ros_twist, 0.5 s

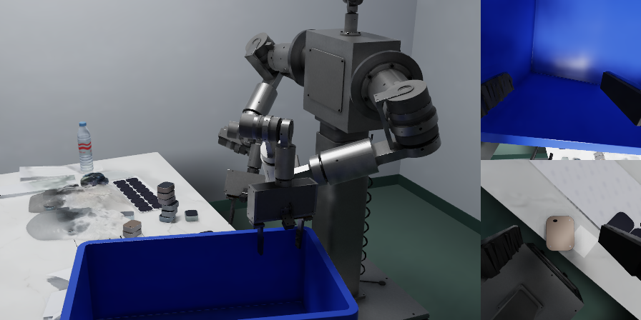R 355 99 76, 32 33 -89, 72 -69 0, 82. L 420 535 228, 3 -1 -100, 100 2 3, 96. Camera 939 1677 911, -32 -88 -34, -94 34 0

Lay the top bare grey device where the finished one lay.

right_twist: {linear: {x: -0.017, y: -0.015, z: 0.059}, angular: {x: 0.00, y: -0.01, z: 0.00}}
right_gripper: {position: 0.096}
left_twist: {linear: {x: 0.000, y: 0.000, z: 0.000}, angular: {x: 0.00, y: 0.00, z: 0.00}}
left_gripper: {position: 0.096}
